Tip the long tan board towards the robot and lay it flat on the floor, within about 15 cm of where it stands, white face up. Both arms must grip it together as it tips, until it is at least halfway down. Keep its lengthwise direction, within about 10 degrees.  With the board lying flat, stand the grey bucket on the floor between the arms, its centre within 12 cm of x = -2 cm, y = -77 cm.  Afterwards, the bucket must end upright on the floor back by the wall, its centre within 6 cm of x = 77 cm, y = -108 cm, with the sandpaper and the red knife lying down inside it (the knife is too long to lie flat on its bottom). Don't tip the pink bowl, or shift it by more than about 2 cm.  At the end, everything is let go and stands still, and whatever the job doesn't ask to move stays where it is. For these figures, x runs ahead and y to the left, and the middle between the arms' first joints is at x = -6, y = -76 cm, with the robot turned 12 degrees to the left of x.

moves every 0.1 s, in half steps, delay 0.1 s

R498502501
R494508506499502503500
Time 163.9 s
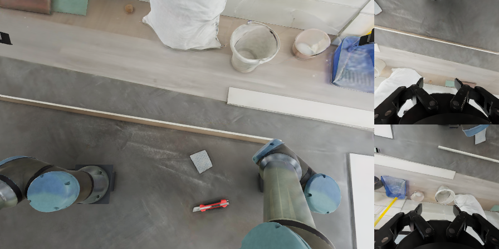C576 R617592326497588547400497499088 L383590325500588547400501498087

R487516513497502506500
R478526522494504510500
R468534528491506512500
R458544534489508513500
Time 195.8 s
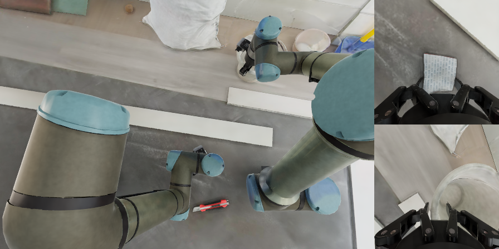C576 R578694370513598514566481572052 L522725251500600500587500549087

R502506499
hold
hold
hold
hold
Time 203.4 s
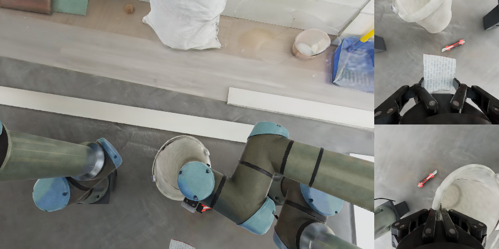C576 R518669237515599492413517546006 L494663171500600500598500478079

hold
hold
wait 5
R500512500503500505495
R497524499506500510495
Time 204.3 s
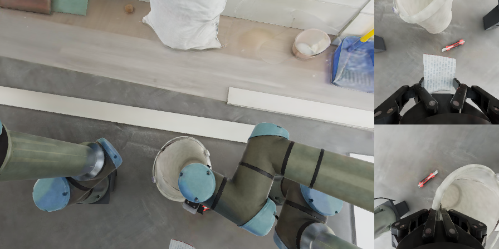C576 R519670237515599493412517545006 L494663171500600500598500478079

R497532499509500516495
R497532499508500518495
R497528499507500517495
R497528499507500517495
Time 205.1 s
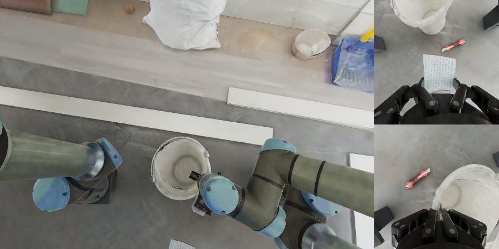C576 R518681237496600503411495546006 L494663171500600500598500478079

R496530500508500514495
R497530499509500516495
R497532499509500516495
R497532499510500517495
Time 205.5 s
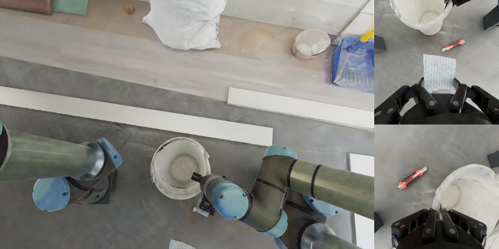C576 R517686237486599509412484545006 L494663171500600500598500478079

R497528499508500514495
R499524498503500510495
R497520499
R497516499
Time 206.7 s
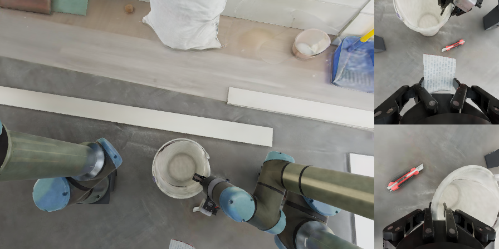C576 R517693237478597512414475544044 L494663171500600500598500478079

R500498500500500500513
R502488499
R507478496
R505466497
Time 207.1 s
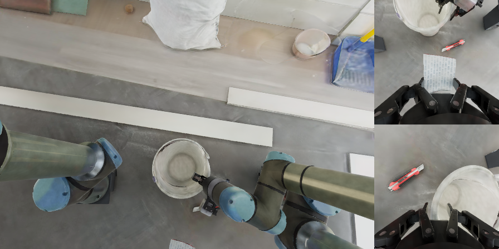C576 R517692236479597512414475544057 L494663171500600500598500478079

R507466496
R505466497
R507468496
R505476497
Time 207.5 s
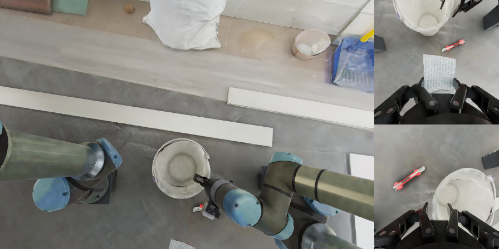C576 R519687236478597512414475544057 L494663171500600500598500478079

R505476497
R505474497
R505466497
R507468496
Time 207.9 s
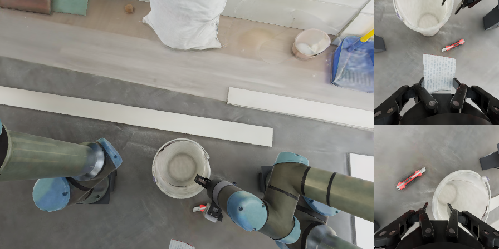C576 R520682235478597512414475544057 L494663171500600500598500478079

R507468496
R507468496
R503476498
R502486499
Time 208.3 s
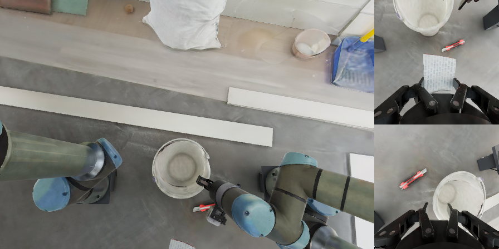C576 R521676234478597512414475544057 L494663171500600500598500478079

hold
hold
hold
hold
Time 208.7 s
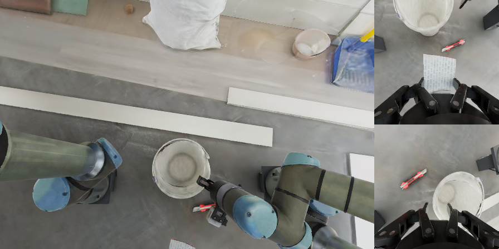C576 R521675234478597512414475544057 L494663171500600500598500478079

R499500505500502500500
R497498523500508500500
R494496550500516500500
R494492580500526500500
R497490606500534500500
R506488629500542500500
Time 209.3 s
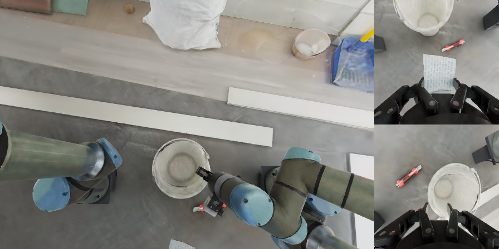C576 R520674244480597515419475554057 L494663171500600500598500478079

R517486648500548500500
R533486666500554500500
R552484678500558500500
R576484688500562500500
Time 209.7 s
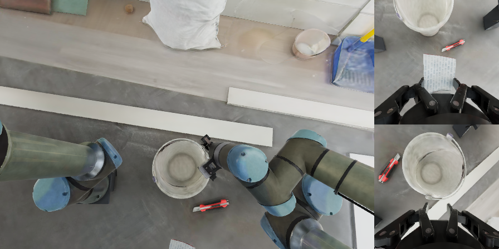C576 R525671275486597521443475578057 L494663171500600500598500478079

R600484690500564500500
R624484687500566500500
R646486677499568498500
R667486662499568498500
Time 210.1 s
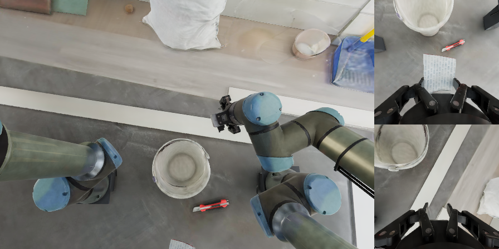C576 R546668309496597525479475594057 L494663171500600500598500478079

R684486643500566500500
R695486622500564500500
R698488600500560500500
R695490575500556500500
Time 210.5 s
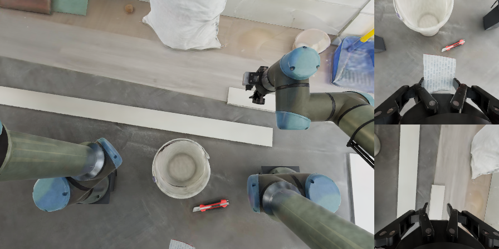C576 R575666331505597525514475596057 L494663171500600500598500478079

R687492554500552500500
R673494538500548500500
R652496522498540501500
R626496509500532500500
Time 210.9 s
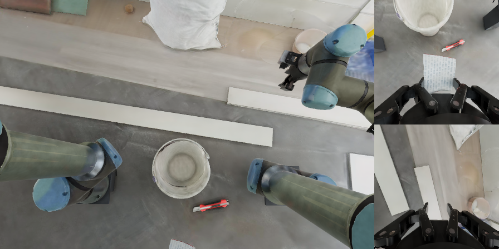C576 R612664341513597522546475585057 L494663171500600500598500478079

R593496504500524500500
R557498502500516500500
R526500501500506500500
R506502499
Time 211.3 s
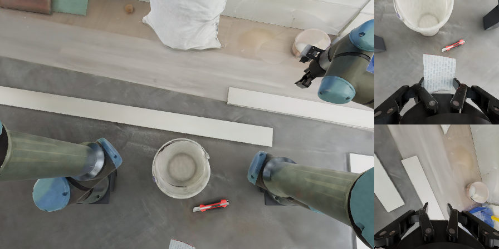C576 R624663341516597520555475579057 L494663171500600500598500478079

hold
hold
hold
L504502511500496500490
L518506543497482499490
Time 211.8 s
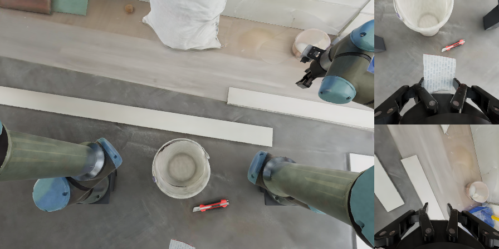C576 R624664341516597520555475579057 L494663171500600500598500479079

L534512589495464499490
L543514637492444498490
L543518672492432498490
L533520694490422499490
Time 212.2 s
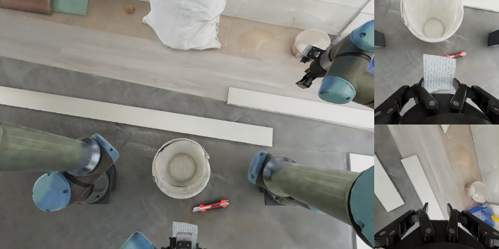C576 R624664341516597520555475579057 L501666193501600496600499509079

L517520703489420497490
L499520700489420497490
L484518686491426496490
L474516657491434496490
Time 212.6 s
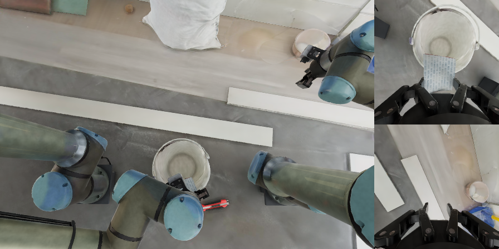C576 R624664341516597520555475579057 L502670225505600492586499550079

L473512620494448497490
L479508575496468498490
L490502534499486498490
L497500506
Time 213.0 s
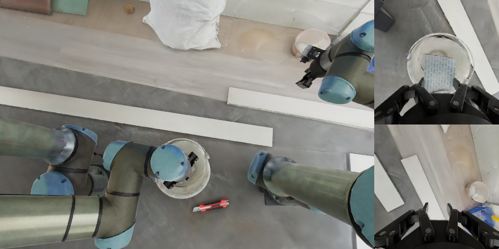C576 R624664341516597520555475579057 L498672245510599491568500573079

hold
hold
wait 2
L500512500
L500524500
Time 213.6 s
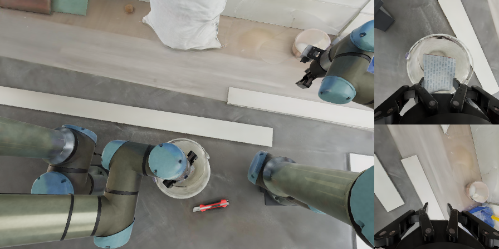C576 R624664341516597520555475579057 L498672245510599491567500574079

L498534501
L498532501
L498532501
L500534500
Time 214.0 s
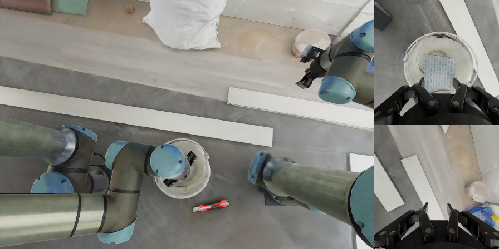C576 R624664341516597520555475579057 L498678245510599491567500574079

L500530500
L500530500
L500530500
L500534500
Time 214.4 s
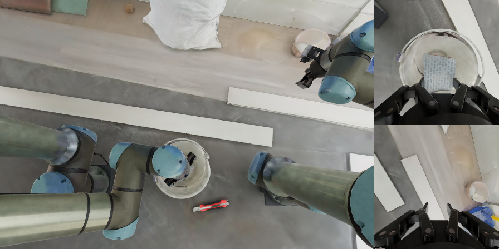C576 R624664341516597520555475579057 L498683245510599491567500574079

L500534500
L500534500
L498534501
L500534500
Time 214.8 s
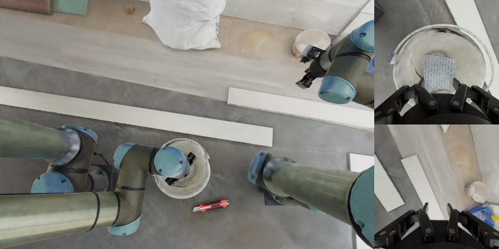C576 R624664341516597520555475579057 L498689245510599491567500574079

L500530500
L500530500
L498530501
L498534501
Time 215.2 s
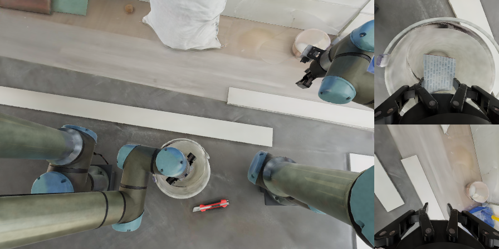C576 R624664341516597520555475579057 L498694245510599491567500574079

L500534500
L500534500
L500534500
L500534500
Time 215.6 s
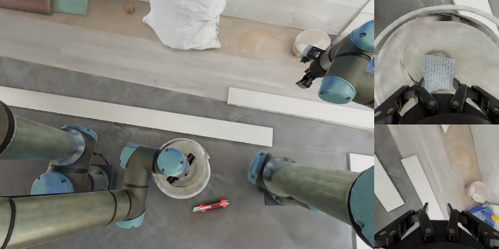C576 R624664341516597520555475579057 L498700245510599491567500574079

L500530500
L498530501
L498530501
L498534501
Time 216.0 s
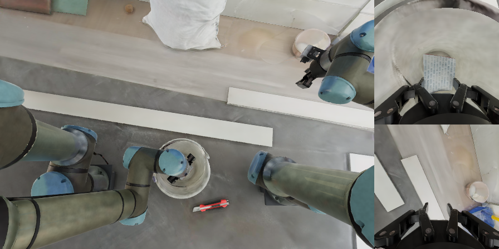C576 R624664341516597520555475579057 L498706245510599491567500574079

L500534500
L500534500
L500534500
L500534500
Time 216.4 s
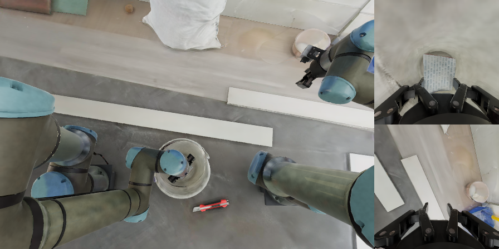C576 R624664341516597520555475579057 L498712245510599491567500574079

L500530500
L500524500
L500520500
L500516500
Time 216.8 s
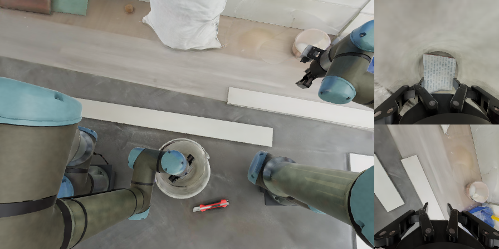C576 R624664341516597520555475579057 L498717245510599491567500574079

L500512500
L500506500
L500504500
L500502500500500500514
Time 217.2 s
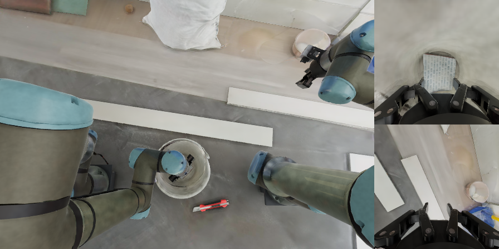C576 R624664341516597520555475579057 L498719245510599491567500574079

L500502500500500500508
L500500500500500500508
hold
hold
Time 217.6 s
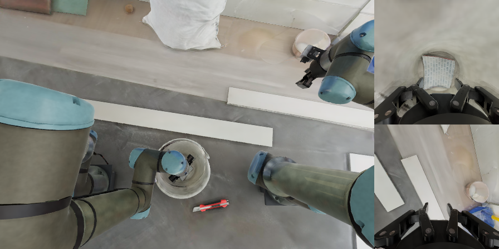C576 R624664341516597520555475579057 L498719245510599491567500574087

hold
L500488500
L500476500
L500466500
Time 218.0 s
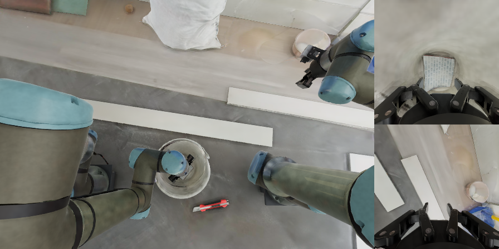C576 R624664341516597520555475579057 L498717245510599491567500574087

L500466500
L500466500
L502464499
L503466501
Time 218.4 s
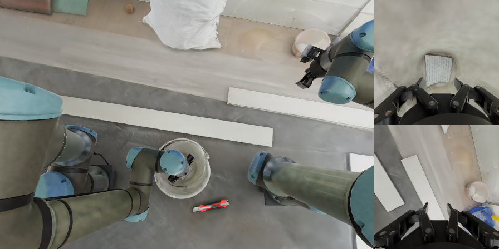C576 R624664341516597520555475579057 L498711245510599491567500574087

L503466501
L503466501
L502464499
L503464501
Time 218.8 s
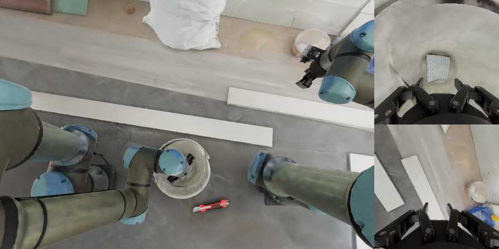C576 R624664341516597520555475579057 L498705245510599491567500574087

L502466499
L503466501
L502466499
L503464501
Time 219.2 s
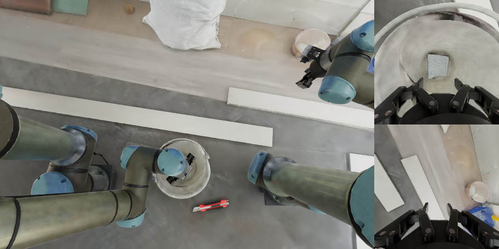C576 R624664341516597520555475579057 L498700245510599491567500574087

L503464501
L503464501
L502466499
L502466499
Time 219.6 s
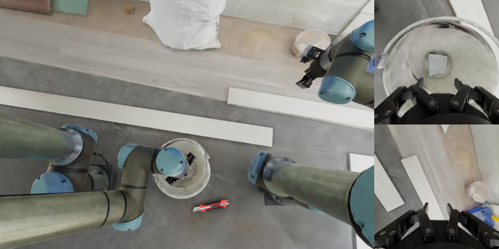C576 R624664341516597520555475579057 L498694245510599491567500574087

L502466499
L503464501
L503464501
L503464501
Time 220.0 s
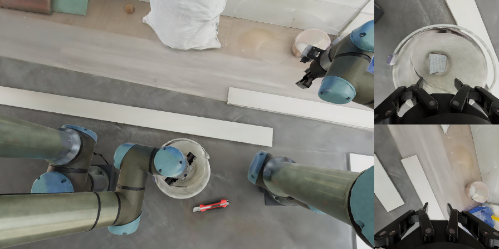C576 R624664341516597520555475579057 L498688245510599491567500574087

L502466499
L502466499
L502466499
L503464501
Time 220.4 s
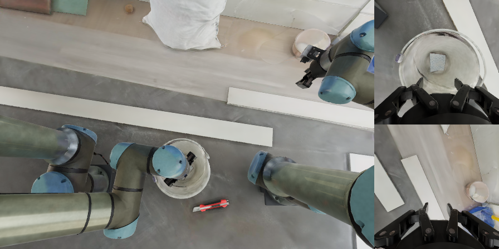C576 R624664341516597520555475579057 L498682245510599491567500574087

L503464501
L503476501
L502490499
hold
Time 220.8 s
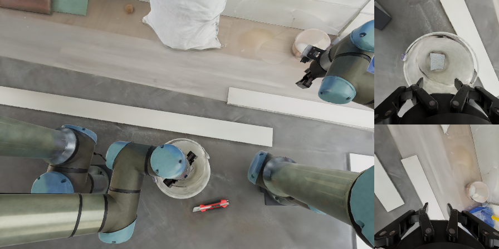C576 R624664341516597520555475579057 L498677245510599491567500574087

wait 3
L507494496501496502500
L521482485500488507500
L540462469500478512500
L555444451500468516500
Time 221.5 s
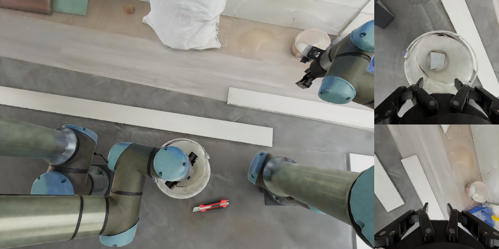C576 R624664341516597520555475579057 L500675244508599491564502577087

L560428439502462520500
L558418433504458523500
L552414435508458521500
L541420439508460518500
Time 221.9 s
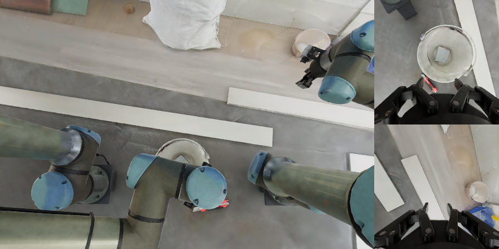C576 R624664341516597520555475579057 L512660232496600494540507591087

L529434451508468514500
L516456468505480509500
L507480484503492505500
L501496497
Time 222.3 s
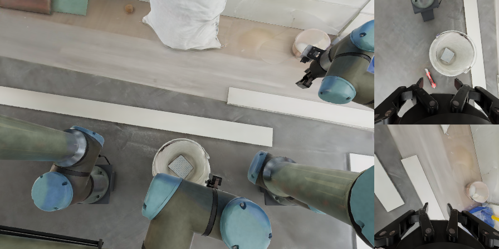C576 R624664341516597520555475579057 L515651225490599497526505596087

hold
hold
hold
L509510495500496500500
L526542480500488504500
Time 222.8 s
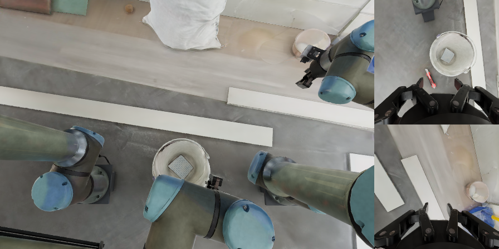C576 R624664341516597520555475579057 L516651225490599497526505597087

L550586459500478512500
L566632443500468516500
L572668432502460520500
L563692430505456520500
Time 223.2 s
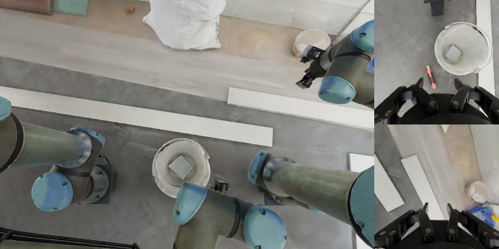C576 R624664341516597520555475579057 L524668218483598495511506599087

L549700434508458521500
L530690445507462519500
L515658459507470517500
L507604473504480511500
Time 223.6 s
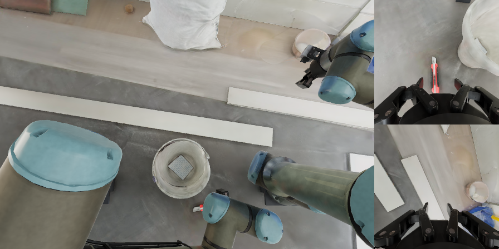C576 R624664341516597520555475579057 L532703207472596494484502599087

L502546487503492505500
L502512496
hold
hold
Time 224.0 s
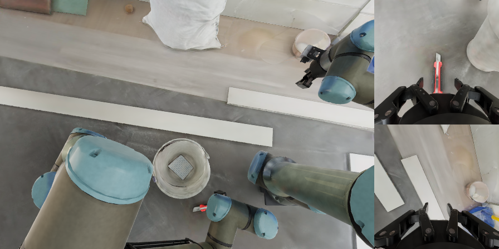C576 R624664341516597520555475579057 L533712204469595494478500598087

hold
L498506497499500498472
L496512493499500498472
L493518492500500500473
L495518496501500502489
